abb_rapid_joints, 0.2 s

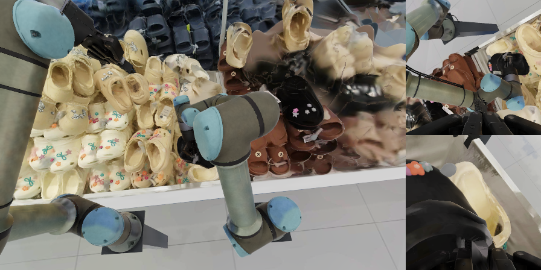R joints 112 -57 104 -103 -86 -36, 340 -7 888, -55 -14 -82, -72 58 39, 19. L joints 67 -105 76 -74 -122 0, 343 151 1497, -3 -56 -83, 42 75 -52, 0. Camera -106 -26 1891, 50 -3 -87, -6 -100 -1
T_ROB_R: MoveAbsJ [111.6,-57.4,104.3,-102.8,-86.1,-35.7], vmax, fine, tool0;
T_ROB_R: g_MoveTo 18.6;
T_ROB_L: MoveAbsJ [67.4,-105.5,76.0,-73.7,-122.3,-0.4], vmax, fine, tool0;
T_ROB_L: g_MoveTo 0.0;

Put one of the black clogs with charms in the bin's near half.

T_ROB_R: g_MoveTo 4.3;
T_ROB_L: g_MoveTo 0.4;
